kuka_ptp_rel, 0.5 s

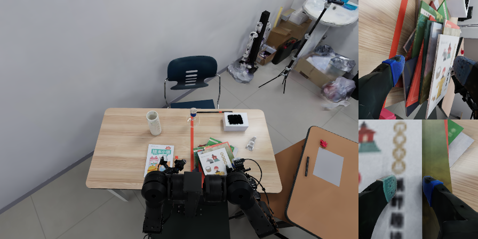R joints -41 35 7 101 30 16 -10, 214 -220 97, 73 28 -63, 30 -95 -7, 31. L joints 32 -6 -1 108 -68 -3 42, 209 58 121, 63 -61 -48, 19 -48 86, 60. Camera -174 41 1218, 53 3 -85, 3 -100 -2

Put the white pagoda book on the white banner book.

R: PTP_REL {A1 -0.53, A2 -1.91, A3 -1.87, A4 2.15, A5 -2.19, A6 -2.36, A7 -0.50}
R: GRIP(30.4)
L: PTP_REL {A1 5.18, A2 1.87, A3 11.11, A4 0.30, A5 0.83, A6 -0.27, A7 -13.88}
L: GRIP(52.7)
